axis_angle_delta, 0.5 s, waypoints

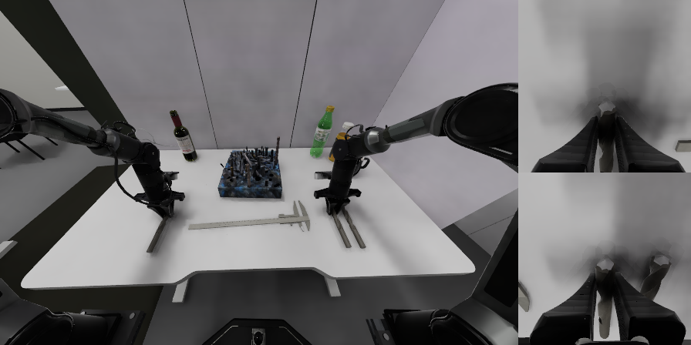R 294 -265 16, -29 -1 -96, 4 -100 0, 16. L 283 300 19, -22 0 -97, 2 -100 0, 16. Camera 17 -11 456, 73 0 -68, 0 -100 0

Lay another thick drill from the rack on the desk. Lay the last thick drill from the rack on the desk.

right position: 0.0 -0.3 -0.1; rotation: -0.70 0.03 -0.71 0.6; gripper: 0.0
left position: -0.4 0.1 -0.2; rotation: -0.24 0.96 -0.12 0.5; gripper: 0.0
